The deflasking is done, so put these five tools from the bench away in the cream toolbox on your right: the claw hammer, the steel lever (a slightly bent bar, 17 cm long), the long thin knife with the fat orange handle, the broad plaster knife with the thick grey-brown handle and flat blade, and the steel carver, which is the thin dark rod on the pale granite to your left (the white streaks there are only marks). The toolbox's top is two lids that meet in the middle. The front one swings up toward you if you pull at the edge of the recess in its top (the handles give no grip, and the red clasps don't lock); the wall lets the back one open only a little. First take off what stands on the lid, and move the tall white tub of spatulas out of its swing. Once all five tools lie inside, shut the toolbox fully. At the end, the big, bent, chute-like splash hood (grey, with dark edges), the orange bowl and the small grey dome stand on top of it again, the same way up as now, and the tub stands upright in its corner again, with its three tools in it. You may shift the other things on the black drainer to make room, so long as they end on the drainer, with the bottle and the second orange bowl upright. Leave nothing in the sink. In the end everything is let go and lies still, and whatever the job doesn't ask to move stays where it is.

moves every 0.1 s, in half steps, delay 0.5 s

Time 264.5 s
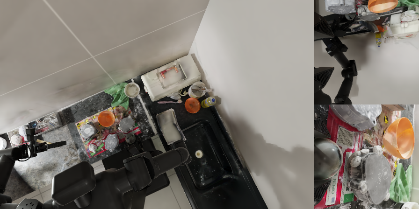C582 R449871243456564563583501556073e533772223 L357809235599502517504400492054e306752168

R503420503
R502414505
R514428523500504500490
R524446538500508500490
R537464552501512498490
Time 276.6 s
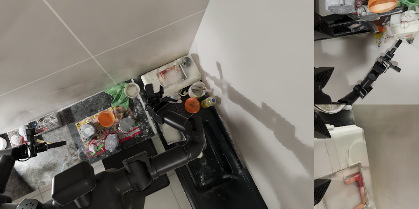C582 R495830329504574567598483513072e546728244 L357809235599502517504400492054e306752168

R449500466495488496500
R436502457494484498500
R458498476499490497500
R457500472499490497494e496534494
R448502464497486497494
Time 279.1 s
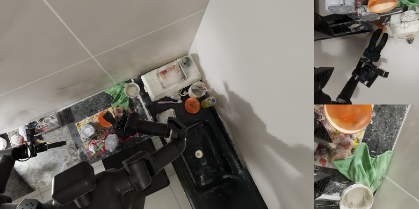C582 R437837284484586549573477564056e527767245 L357809235599502517504400492054e306752168

R438506456495484496500
R461504473497490497500
R459502475497490497493
R456504469497488497493
R451504465497486497495
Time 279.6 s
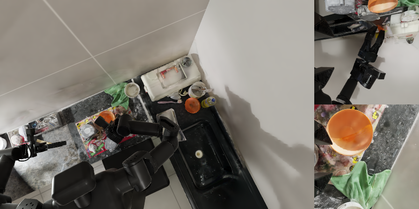C582 R425839275482588544565477572051e516774247 L357809235599502517504400492054e306752168

R463504474497490497500
R476500486499494497500e477494521
R482500491501496498500e481488525
R483500493501494498500
R484502491501494498500
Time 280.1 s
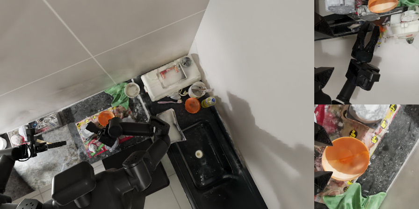C582 R414840266480590538556479580045e505780249 L357809235599502517504400492054e306752168

R486500492
R488500493501496498500
R488500493e487486523
R490500494499496497500e487482527
R491500496
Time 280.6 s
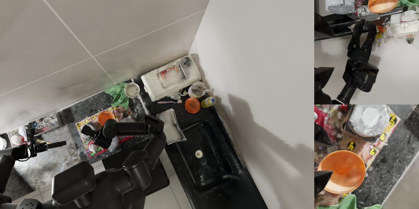C582 R408841262480591535552479583045e498780252 L357809235599502517504400492054e306752168

R494500500
hold
hold
hold
R497520507
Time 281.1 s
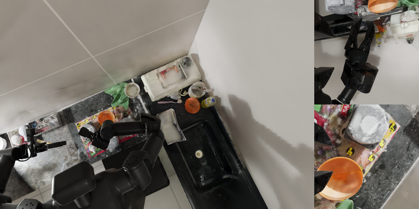C582 R404841259480592534549479585045e495779255 L357809235599502517504400492054e306752168

R492542514
R491554518
R492554514
R494546510
R495538507
R497526503
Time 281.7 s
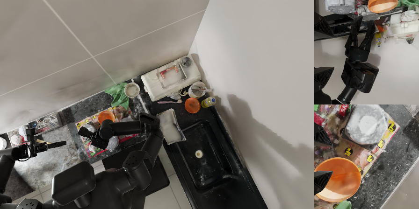C582 R403844261480592534549479585045e494779255 L357809235599502517504400492054e306752168

R498520504
R497518503
R497518503
R497516503
R497514503
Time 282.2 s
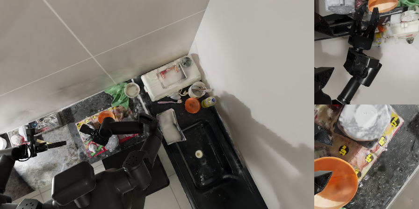C582 R401854265480592534549479585045e491780254 L357809235599502517504400492054e306752168

R496514505
R496512505
R497506503500498500460
R497502501500498500460
R497500501500500500465
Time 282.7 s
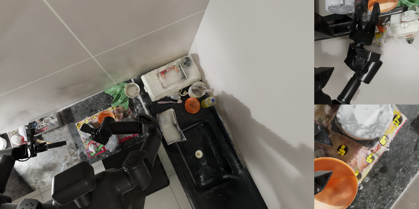C582 R400859266480592534548479585045e490780254 L357809235599502517504400492054e306752168

R500500500500500500485
R499500497500500500494
R499500497500500500494
R498500499500500500494
hold
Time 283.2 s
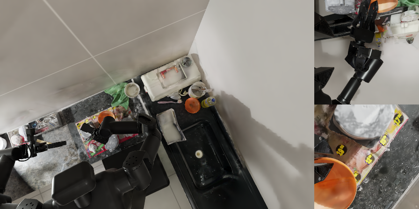C582 R400861266480592534548479585011e490780254 L357809235599502517504400492054e306752168

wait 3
R501472498
R501446498
R504424512
R511418522504502502494
R533422537504506502494
R550432546503508503494
R562450555504510502494
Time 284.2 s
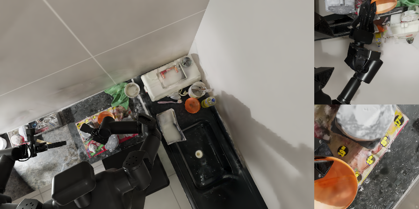C582 R400858265481593533548480585006e490780255 L357809235599502517504400492054e306752168

R562464549504508500494
R561472546504508500494
R536482529
R537486526500506500494
R548482530499506502494e548460509
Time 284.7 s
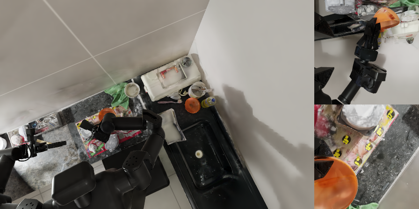C582 R408841270481592533551480584006e497775258 L357809235599502517504400492054e306752168

R562478544502508501494e558452506
R539482531
R536484528500506500494
R547480532499506502494
R563476547502508501494
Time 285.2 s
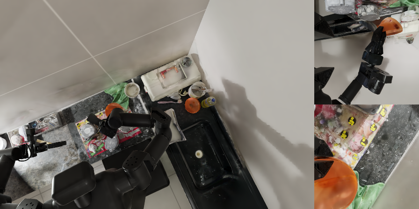C582 R420836279483592535556480580006e508768259 L357809235599502517504400492054e306752168

R540484529
R539486527503506499494
R548484530500506500494
R563478543502508501494
R540484529
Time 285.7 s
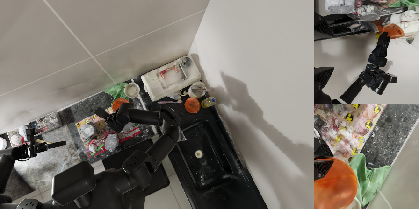C582 R432832287485592536560480577006e519759260 L357809235599502517504400492054e306752168

R539486527503506499494
R548484530500506500494
R563480543500508500494
R544486531503506499494
R544490529503506499495
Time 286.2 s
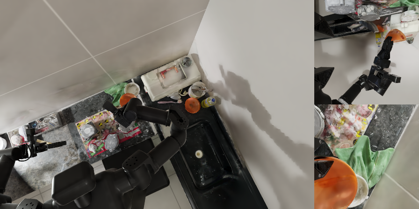C582 R444828295487592537565479574006e528751258 L357809235599502517504400492054e306752168

R552490532500506500494
R566484546501510498495
R544488531503506499495
R544492531503506499494
R552494532500506500495
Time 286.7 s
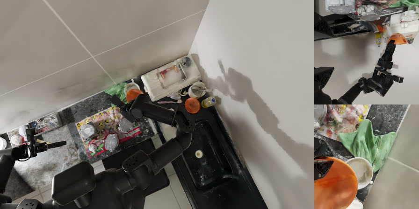C582 R455825302489592538568480570006e534743255 L357809235599502517504400492054e306752168

R568492545501510498495
R544492531503506499495
R542496530503506499495
R552498532500508500495
R568496545501510498495
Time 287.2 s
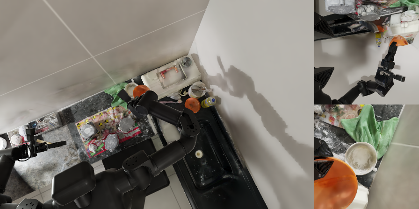C582 R466823309490592538572480567006e539736252 L357809235599502517504400492054e306752168

R544496529
R543498528500506500494
R553498534500506500494
R570496546503510499494
R543496528503506499495
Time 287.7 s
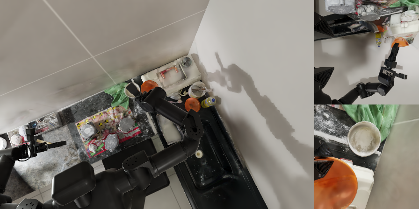C582 R479823317493592538576480562006e542731249 L357809235599502517504400492054e306752168

R543500526501506498495
R552502532500506500495
R570498541501510498495
R543496526500506500494
R543496528500506500494
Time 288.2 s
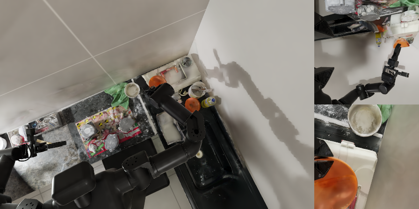C582 R491822326495592539579479558006e543728248 L357809235599502517504400492054e306752168

R552496536500508500494
R566494546503510499494
R537494530
R540494529502506501495
R549496535500506500495
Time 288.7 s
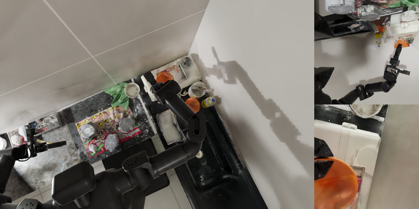C582 R502823332497592539582480554006e543727247 L357809235599502517504400492054e306752168

R557494540503508499495
R527494524
R520504519e497518503
R521514517500502500495e494524504
R524522510
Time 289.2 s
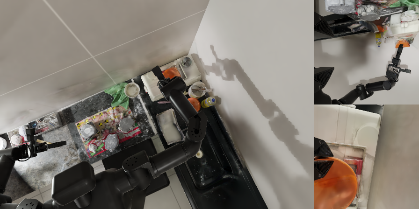C582 R515823340500592539585480549006e543728248 L357809235599502517504400492054e306752168

R513520505
R505516504
R502518501
R504518500
R504516500
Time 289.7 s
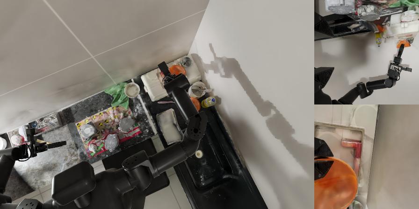C582 R522825346501592540586479546006e542732250 L357809235599502517504400492054e306752168

R503514499
R503514499
R504508500
R504502500
hold
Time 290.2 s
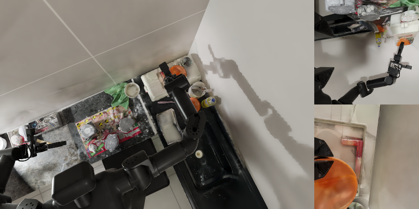C582 R523829346501592540587479546006e541734250 L357809235599502517504400492054e306752168

hold
R502500501500502500536
R502500501500502500536
R502498501500500500531
R502498501500500500513
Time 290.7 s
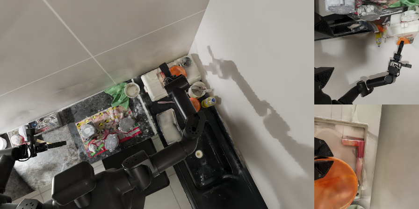C582 R523831346501592539587479546006e540736250 L357809235599502517504400492054e306752168

hold
hold
hold
hold
R497476490
R497452480
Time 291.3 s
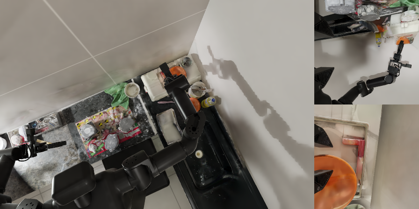C582 R524831346502592539587479545041e540735250 L357809235599502517504400492054e306752168

R503444471
R502454462503500499500
R499482448501500503500
R500506435500500504500
R503528424498500506500
R503536419498500506500
R502538421498500506500
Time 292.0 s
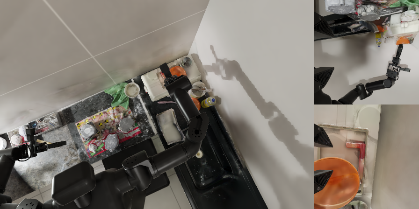C582 R522822342500592540587481545041e543727247 L357809235599502517504400492054e306752168

R498538419498500506500
R497536421499502508500
R495538421499502508500
R497538421497502507500
R495536421497502507500e497480497
